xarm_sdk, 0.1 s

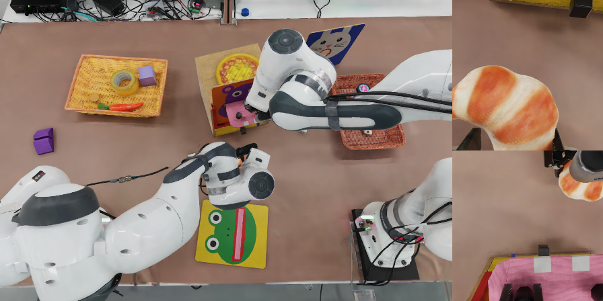R 343 -88 244, 9 4 -100, -26 96 2, 19. L 192 -30 57, 40 10 -91, 36 -93 5, 60. Camera -98 23 1034, 35 0 -94, -1 -100 -1
right.set_servo_cartesian([342.9, -88.4, 244.5, 179.0, 5.3, -164.8])
right.set_gripper_position(189)
left.set_servo_cartesian([191.6, -29.7, 57.3, 176.8, -24.3, 22.4])
left.set_gripper_position(602)

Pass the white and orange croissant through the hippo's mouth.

right.set_servo_cartesian([354.2, -83.6, 248.6, 180.2, -1.7, -164.8])
right.set_gripper_position(2)
left.set_servo_cartesian([189.7, -27.6, 59.3, 176.8, -23.9, 22.5])
left.set_gripper_position(205)
